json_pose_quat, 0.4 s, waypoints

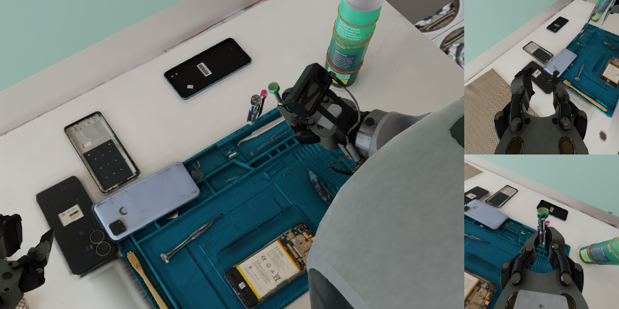R 377 -111 139, 89 28 -36, 36 -91 19, 11. L 399 302 159, 57 -70 -42, -77 -63 1, 34. Camera 29 236 858, 39 -28 -88, -58 -82 0
{"right": {"position": [0.377, -0.111, 0.139], "rotation": [0.027, -0.797, -0.207, -0.567], "gripper": 0.011}, "left": {"position": [0.399, 0.302, 0.159], "rotation": [0.233, 0.763, -0.358, 0.485], "gripper": 0.034}}

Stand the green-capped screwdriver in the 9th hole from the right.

{"right": {"position": [0.418, -0.072, 0.128], "rotation": [0.079, -0.720, -0.154, -0.672], "gripper": 0.000}, "left": {"position": [0.399, 0.302, 0.158]}}
